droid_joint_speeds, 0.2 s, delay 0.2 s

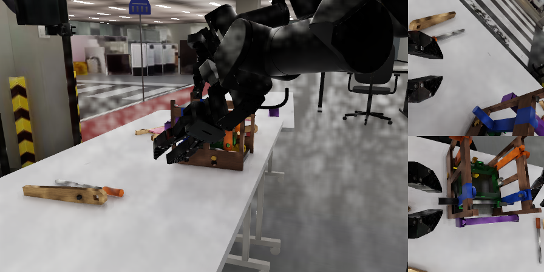R joints -55 -45 70 -76 -19 22 67, 465 -176 117, -13 53 -84, 98 -3 -17, 29. L joints -11 47 -48 -115 21 44 19, 462 176 75, 75 -16 -64, -56 -68 -48, 30. Camera 174 842 318, 27 -92 -27, -96 -28 0

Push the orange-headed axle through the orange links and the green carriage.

[0.00, 0.00, 0.00, 0.00, 0.00, 0.00, 0.00, 0.69, -0.05, -0.22, 0.50, 0.19, 0.59, 0.39, 0.00, 0.68]
